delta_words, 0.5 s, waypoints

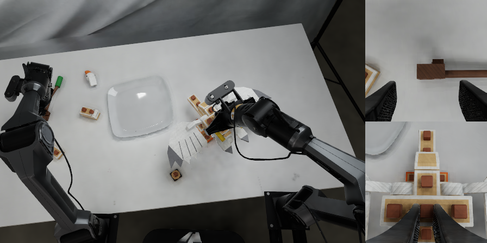R 75 665 306, -29 86 41, 82 1 57, 13. L -556 755 397, -50 87 -4, 4 7 100, 59. Camera 840, -5 92 40, 100 6 0

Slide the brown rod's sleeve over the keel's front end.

R close 13 L left 28 down 44 away 2 tipaway 0 close 1
